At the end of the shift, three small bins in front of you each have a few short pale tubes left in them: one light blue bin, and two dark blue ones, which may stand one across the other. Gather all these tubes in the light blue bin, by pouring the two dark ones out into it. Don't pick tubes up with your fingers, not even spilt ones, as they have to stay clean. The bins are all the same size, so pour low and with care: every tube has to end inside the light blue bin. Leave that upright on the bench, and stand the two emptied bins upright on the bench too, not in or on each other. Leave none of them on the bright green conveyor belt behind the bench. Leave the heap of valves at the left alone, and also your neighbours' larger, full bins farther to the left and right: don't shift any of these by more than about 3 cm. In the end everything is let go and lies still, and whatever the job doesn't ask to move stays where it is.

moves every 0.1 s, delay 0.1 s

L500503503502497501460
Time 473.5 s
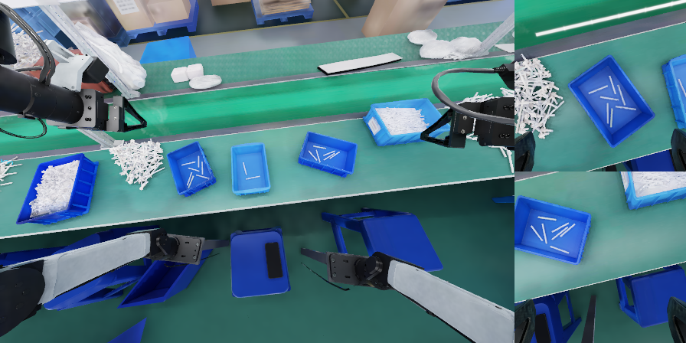C565 R592563297504590543599500489098 L418567316507588546599500486098

L501505507503495502460
L508519512506488504460
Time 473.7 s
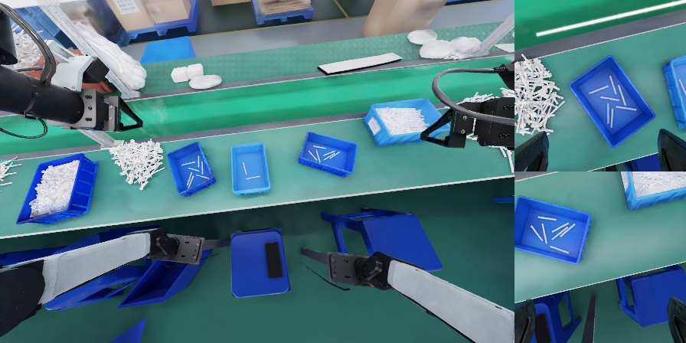C565 R592563297504590543599500489098 L418568316506588546599500487069

L514528517510481505479
L521542519513475507489
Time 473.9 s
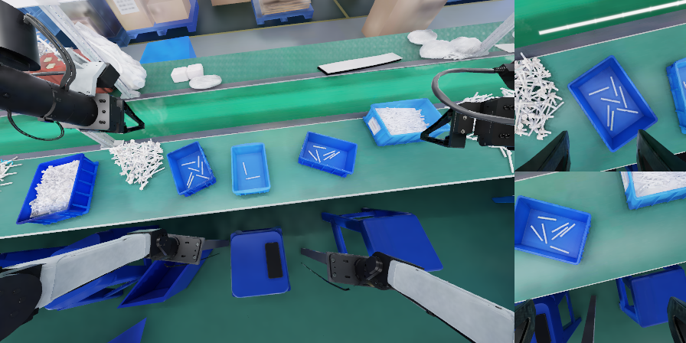C565 R592563297504590543599500489098 L420573317503589546599503489044

L522547525516469508500
L523551529518465509500
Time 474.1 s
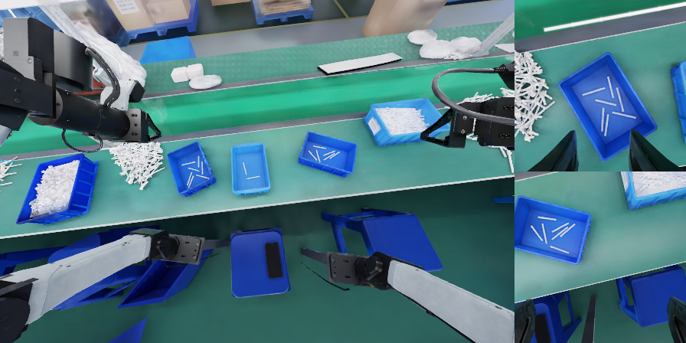C565 R592563297504590543599500489098 L426582318496588547600507495038

L522551532520463509500
L521552532520464508500
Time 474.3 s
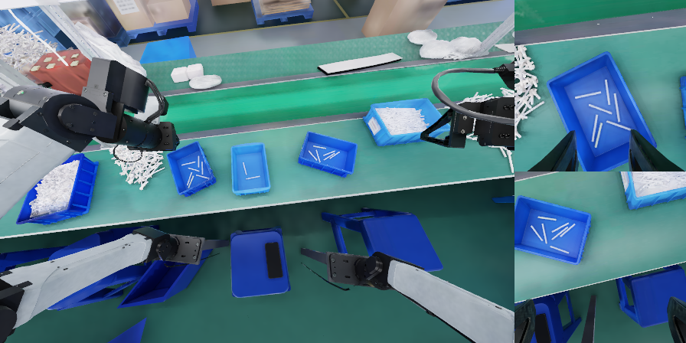C565 R592563297504590543599500489098 L432593320485586549599513507038

L520555530519465508500
L514550524517471507500
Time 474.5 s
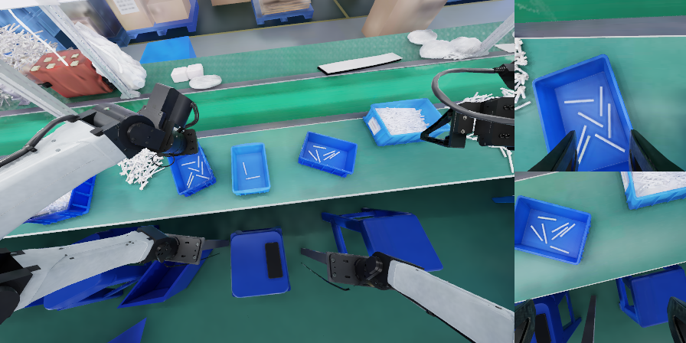C565 R592563297504590543599500489098 L437604323473582550596518521038

L509546518515477506500
L499530510512484504500
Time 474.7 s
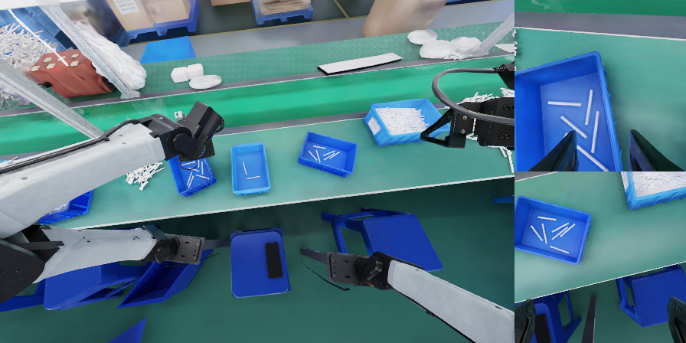C565 R592563297504590543599500489098 L441614326464579550592522532038

L495517505509489503500
L493505503507493502500
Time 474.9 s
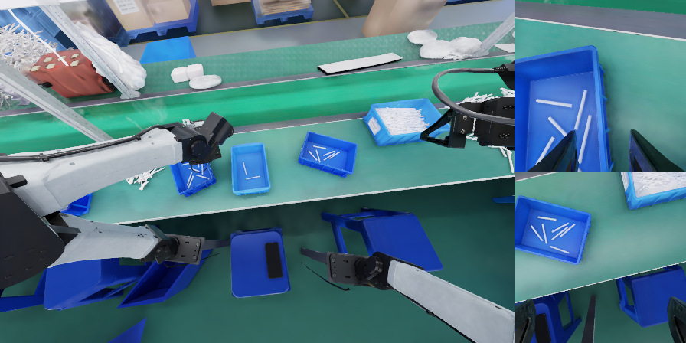C565 R592563297504590543599500489098 L442619327460576551589521539038

L494501502505495503500
L494501499503497504500
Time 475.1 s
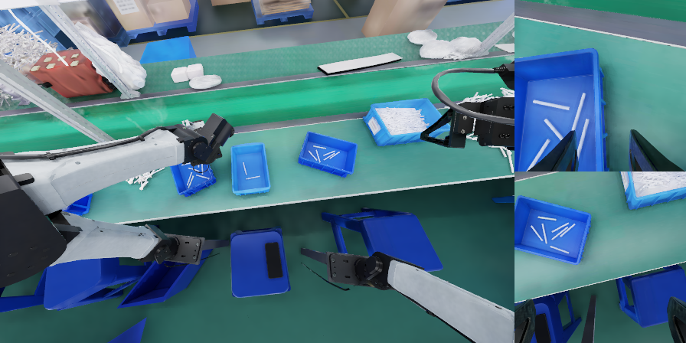C565 R592563297504590543599500489098 L442620328459575552589519543038

L494502498501498504500
L494503497500498504500
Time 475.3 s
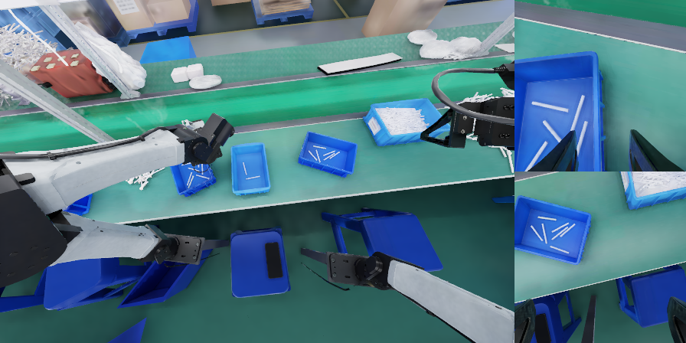C565 R592563297504590543599500489098 L442619328459574553588518544038

L493503496500498504500
L494503496500498504500
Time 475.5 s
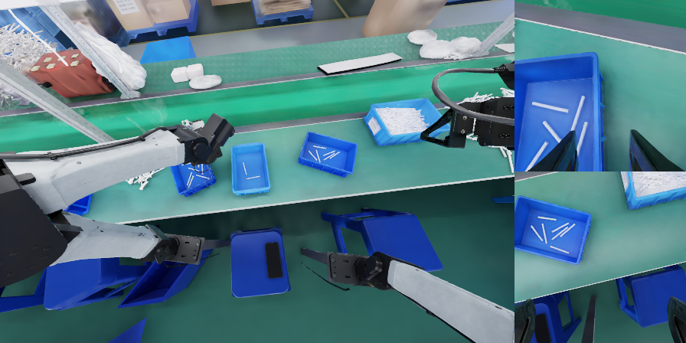C565 R592563297504590543599500489098 L441619328458574553588518544038

L496502497500499503500
L498500499
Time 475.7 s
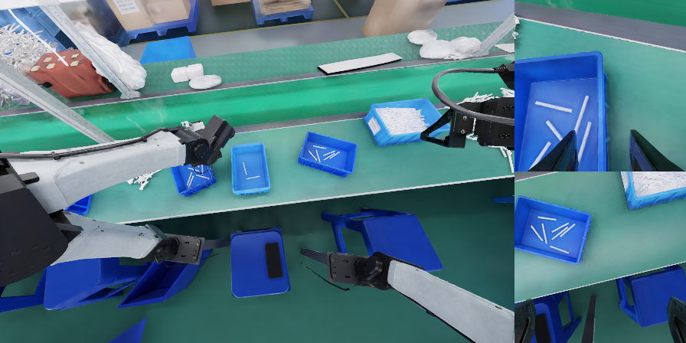C565 R592563297504590543599500489098 L441620328456573553587520545038

L498500499
L498500499
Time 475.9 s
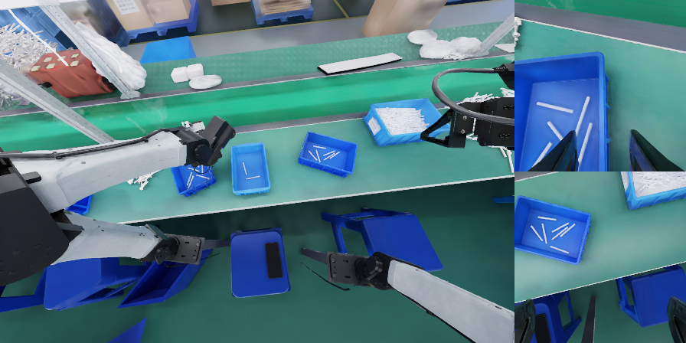C565 R592563297504590543599500489098 L440620328456572553587520545038

hold
hold
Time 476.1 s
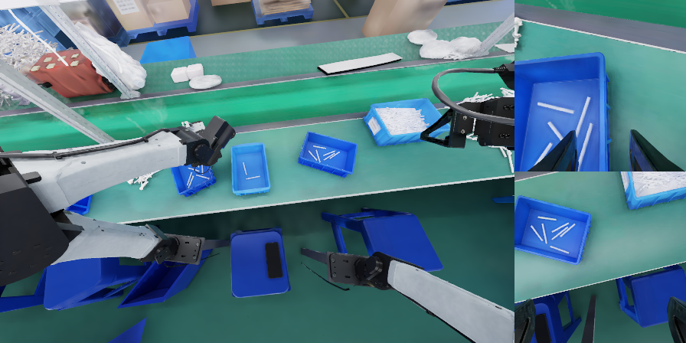C565 R592563297504590543599500489098 L440620328455572553587521545038

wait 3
L501506501
L502511502501501498500
L502525501
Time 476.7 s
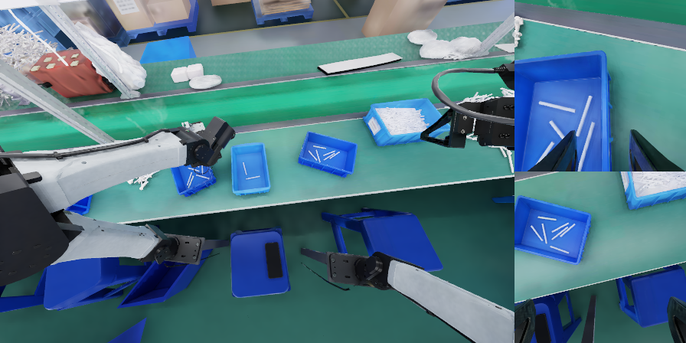C565 R592563297504590543599500489098 L440621327455572552587521545038

L502536501501502498500
L501537501
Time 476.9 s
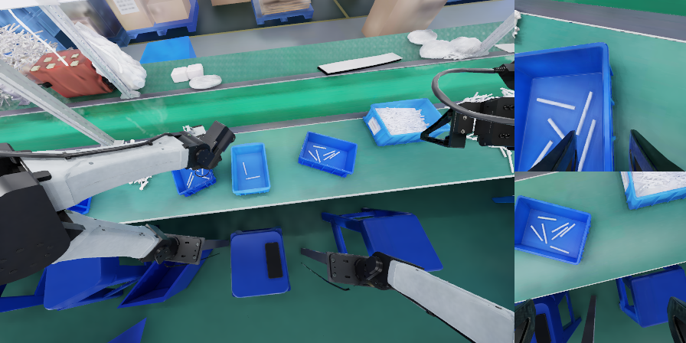C565 R592563297504590543599500489098 L439625326455572552587522545038

L502532503501502498500
L504519506502502497500
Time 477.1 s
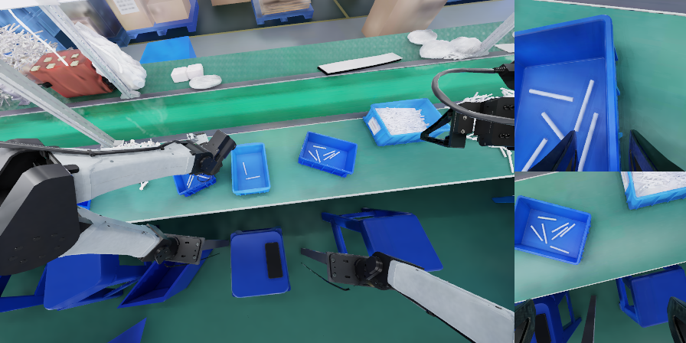C565 R592563297504590543599500489098 L438632324454573551586525544038

L504512507503501497500
L504505506502501497462
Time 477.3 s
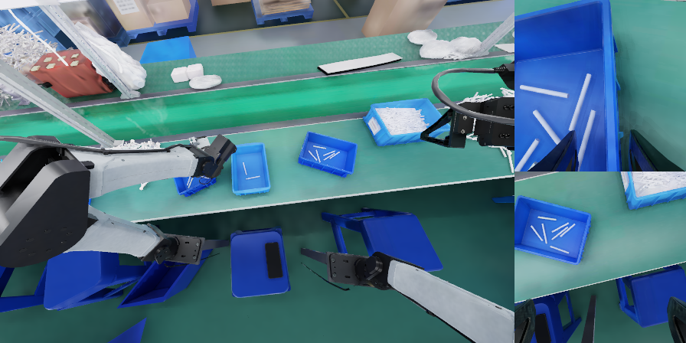C565 R592563297504590543599500489098 L438635324454573551587524544038

L503503505502501497462
L503501505501501498485
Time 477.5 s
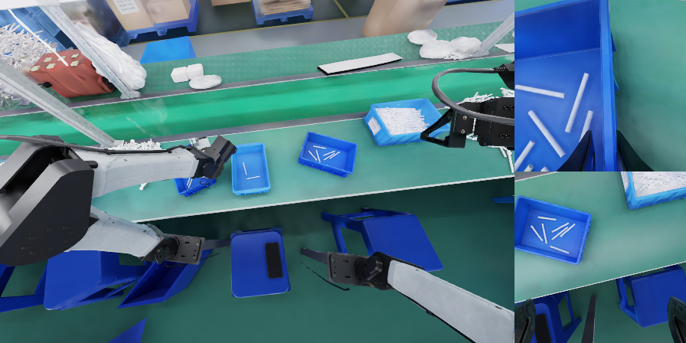C565 R592563297504590543599500489098 L438636325455572552587523544009

L501502503
L501501503
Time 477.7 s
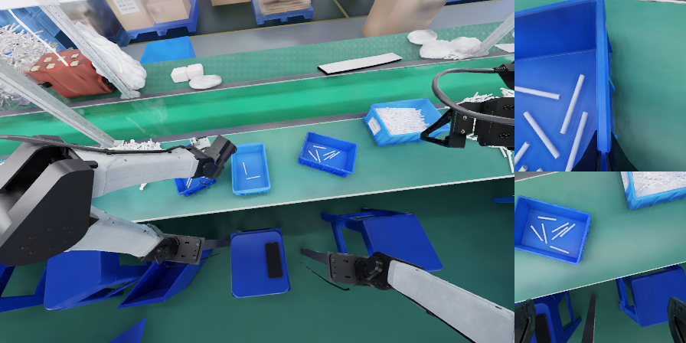C565 R592563297504590543599500489098 L438636325455572552587522544004

L501501503
L498496500499500500497
L496492498498500502497
L496475497
L497458497498500501497
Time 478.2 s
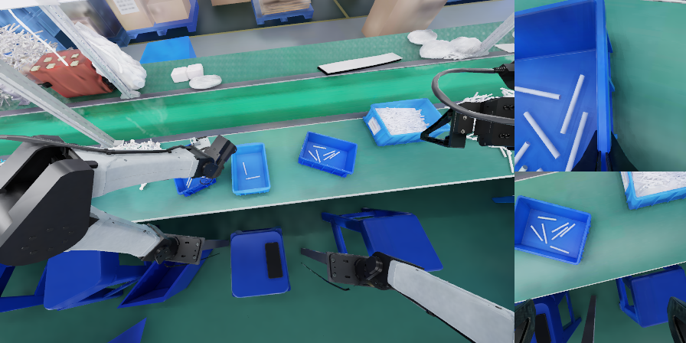C565 R592563297504590543599500489098 L438636325455573552587523543004

L509444496498500495497
L522438497500500490497
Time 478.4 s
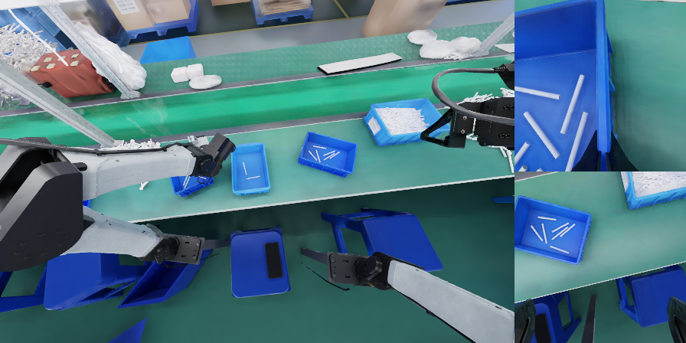C565 R592563297504590543599500489098 L437631324454574550587525543004

L538445493498500484497
L549455487496501481497
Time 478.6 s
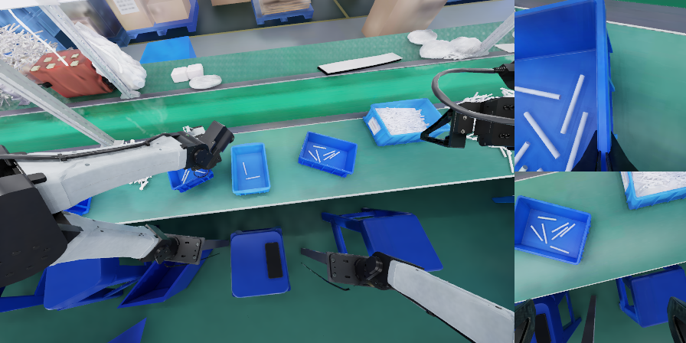C565 R592563297504590543599500489098 L441622326459575551588519543004

L555461485496500477497
L557462486496499474497
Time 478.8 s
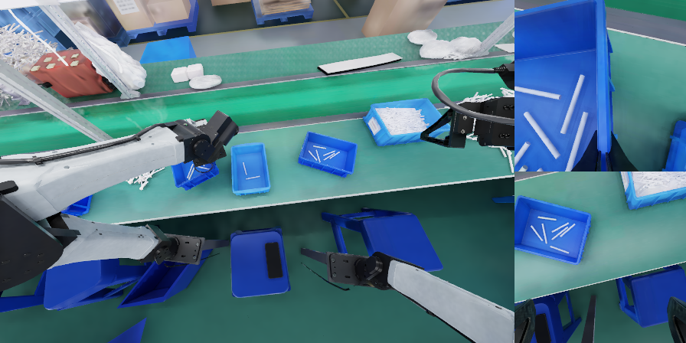C565 R592563297504590543599500489098 L450616325467579551590511541004

L555461488496497471497
L554460490497496470497
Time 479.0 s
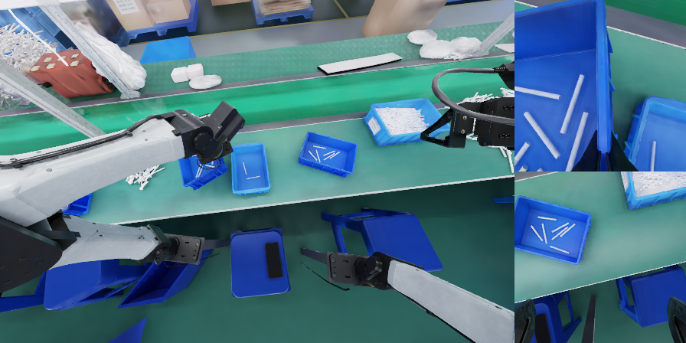C565 R592563297504590543599500489098 L459610324478584550591500541004

L548464491497496472497
L542468492496497474497
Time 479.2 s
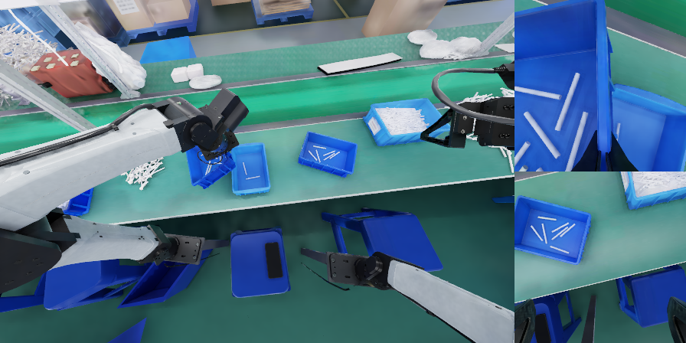C565 R592563297504590543599500489098 L467605324489586550590487542004

L530477493497498481497
L521482495498498486497
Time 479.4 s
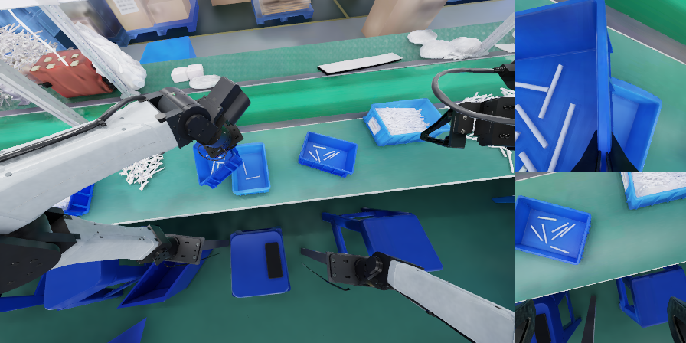C565 R592563297504590543599500489098 L473601323499588548587478543004

L513488495498499492497
L510488496499500494497
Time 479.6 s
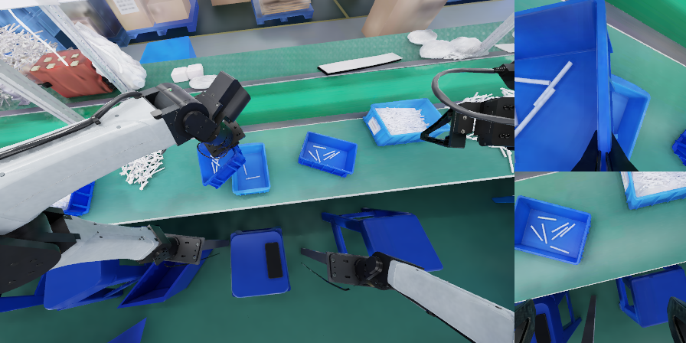C565 R592563297504590543599500489098 L475600322502588547586474544004

L509488498500500495497
L508489498501500496497
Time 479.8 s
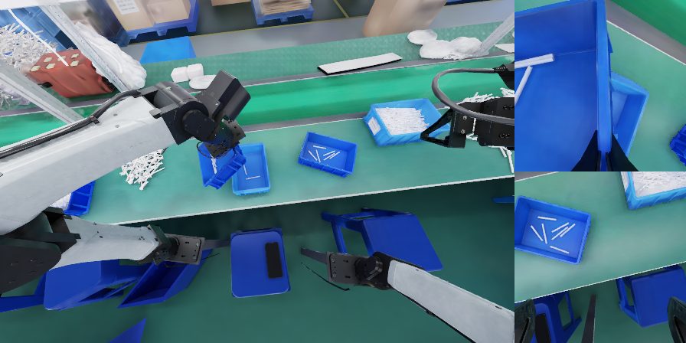C565 R592563297504590543599500489098 L475600322503589546585474545004

L508489499501500496497
L508489499501500496497
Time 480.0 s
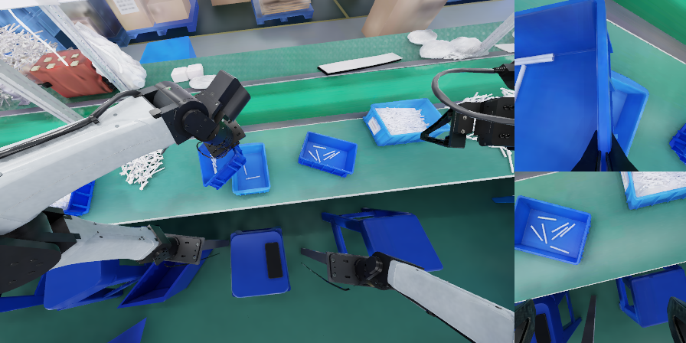C565 R592563297504590543599500489098 L476600322504589546585473545004

L507491499501500497497
L504494499
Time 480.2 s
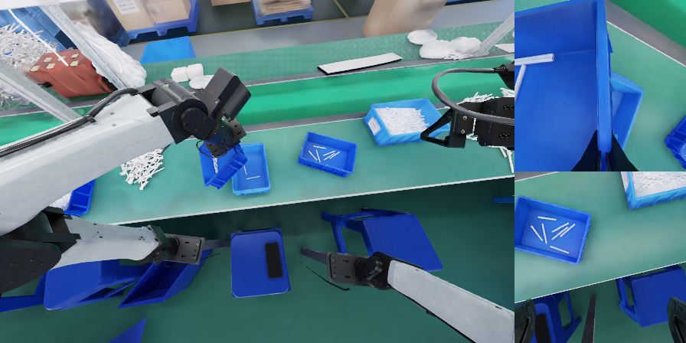C565 R592563297504590543599500489098 L477598322505589546585472545004

L501498499
hold
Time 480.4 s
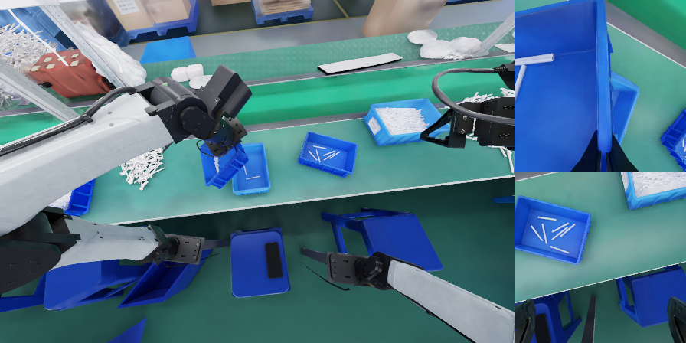C565 R592563297504590543599500489098 L478597322506588546585471545004

hold
hold
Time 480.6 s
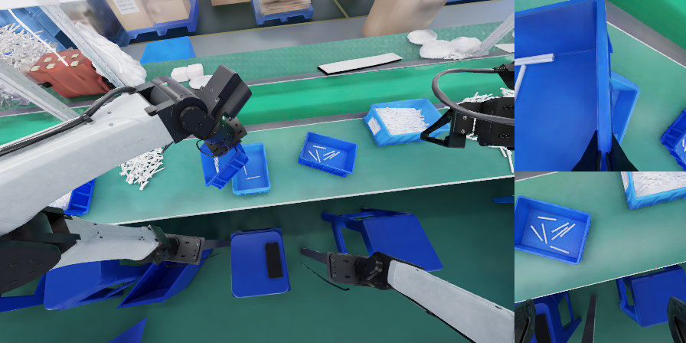C565 R592563297504590543599500489098 L478597321506589546585471545004

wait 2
L503497500500500497497
L506495499499500495497
L517487498498499488497
L527479498496498481497
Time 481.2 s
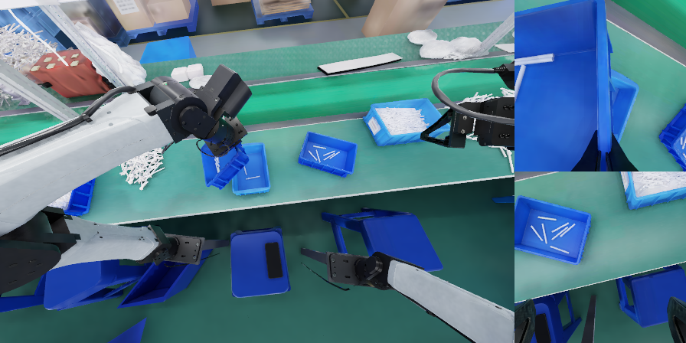C565 R592563297504590543599500489098 L479597321508589545584469545004

L538475498494498474497
L545475497492498469497
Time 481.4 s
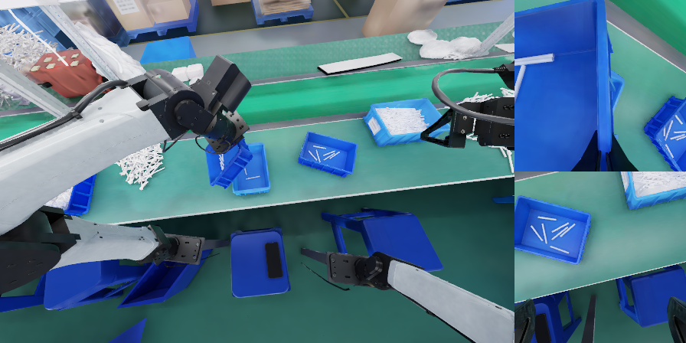C565 R592563297504590543599500489098 L483593321516588544580462546004

L549482498490499467497
L552485500489499466497
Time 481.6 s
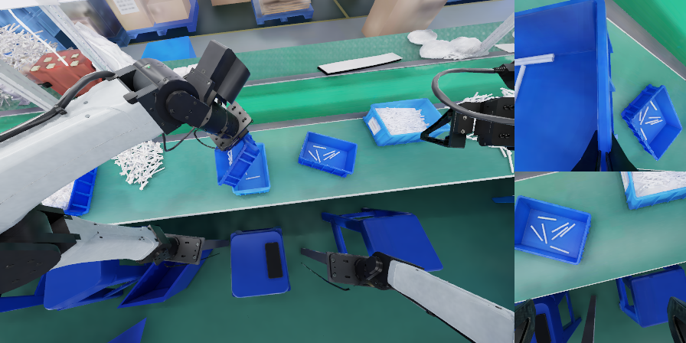C565 R592563297504590543599500489098 L489589320528587541574453549004

L548488502489500465497
L542487505489500465497
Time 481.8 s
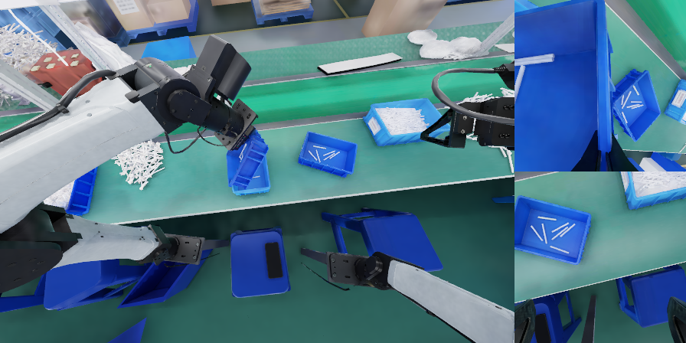C565 R592563297504590543599500489098 L496588319541584536566446552004

L526490506488501466497
L514493506487502468497
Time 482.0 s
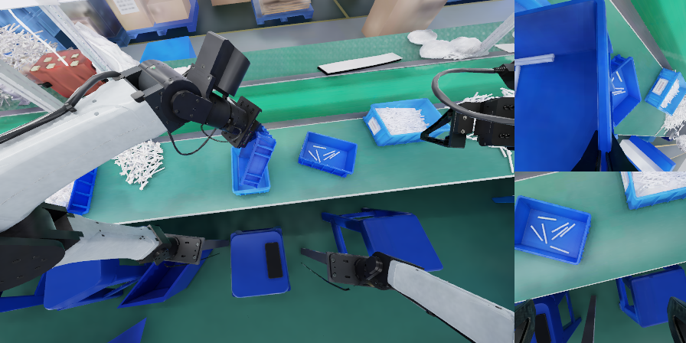C565 R592563297504590543599500489098 L501587319552579532556440556004

L503494505488504469497
L497489503491505469497
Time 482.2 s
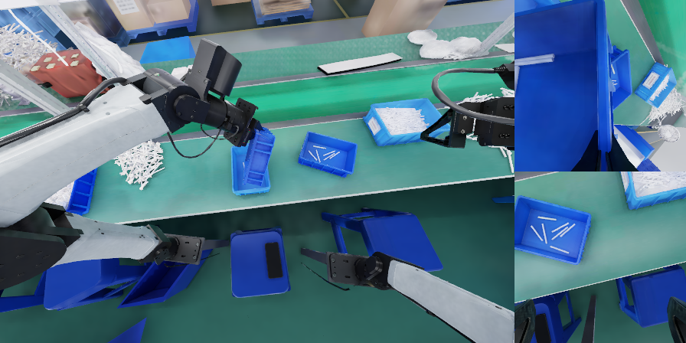C565 R592563297504590543599500489098 L502589321561575526548439563004

L494484502493507469497
L492481503495508469497
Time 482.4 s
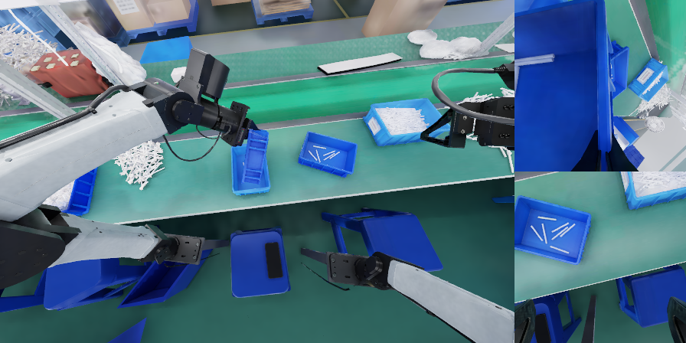C565 R592563297504590543599500489098 L499591322569569521540439568004

L492480504497509469497
L490482503497510470497
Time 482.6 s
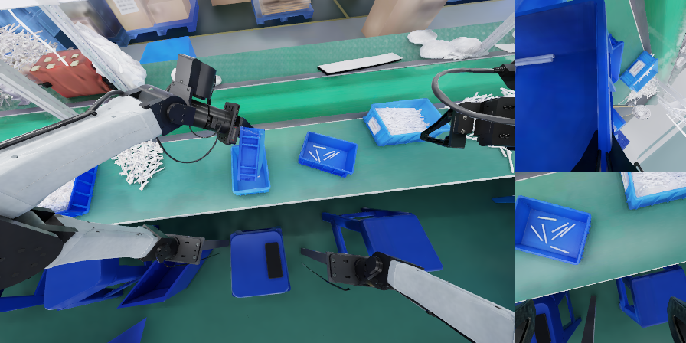C565 R592563297504590543599500489098 L497591324577562518533438571004

L490484501498511470497
L489486500498512470497
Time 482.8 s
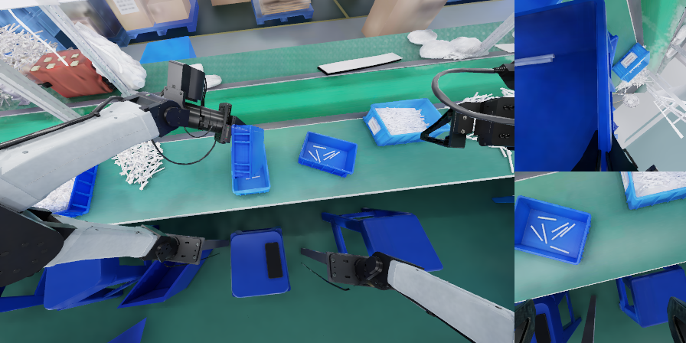C565 R592563297504590543599500489098 L494591326584553515526437573004

L489493500497513471497
L488498501496514473497
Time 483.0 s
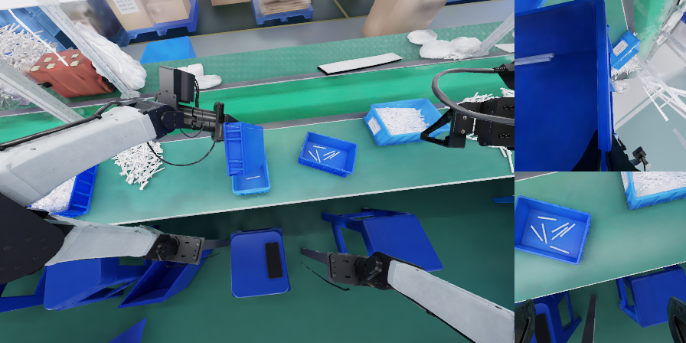C565 R592563297504590543599500489098 L491590327590542512520436574004

L489502501496514476497
L489502499496513478497
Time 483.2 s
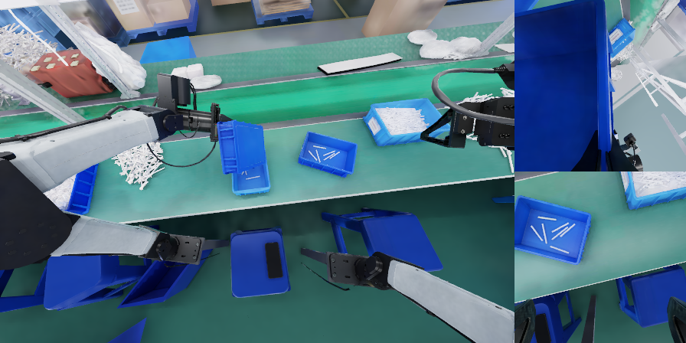C565 R592563297504590543599500489098 L489591329594533508515436576004

L493500495498511483497
L496498493499509487497
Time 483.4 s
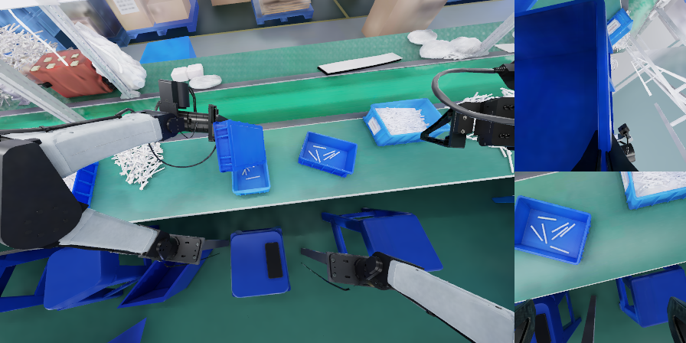C565 R592563297504590543599500489098 L487593331597525505513437577004

L499495491500507491497
L499496491500506493497
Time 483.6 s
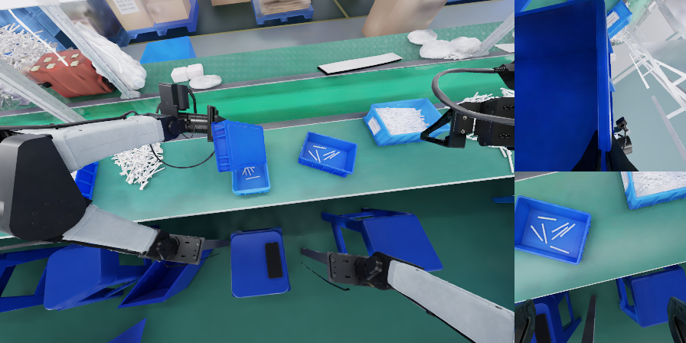C565 R592563297504590543599500489098 L487593331598521502511437577004

L498499492499505494497
L498500492499505495497
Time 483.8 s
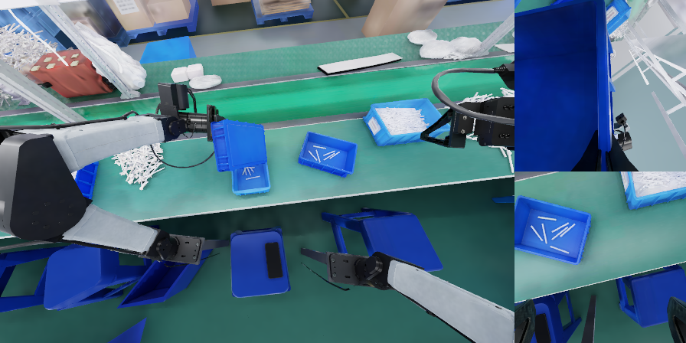C565 R592563297504590543599500489098 L487592330598519502511436576004

L498501493499504496497
L498502493498504496497
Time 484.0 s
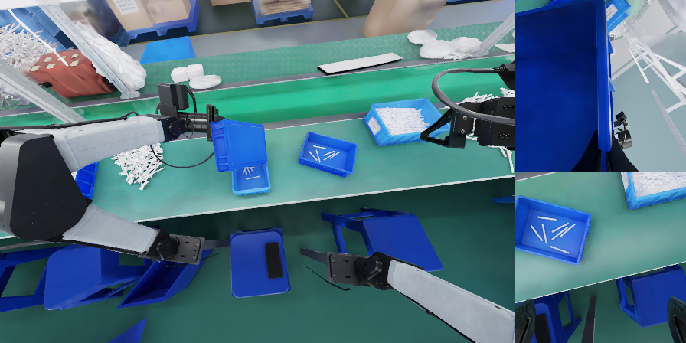C565 R592563297504590543599500489098 L487591330598518501511436576004

L499502494498503497497
L499501496499503498497
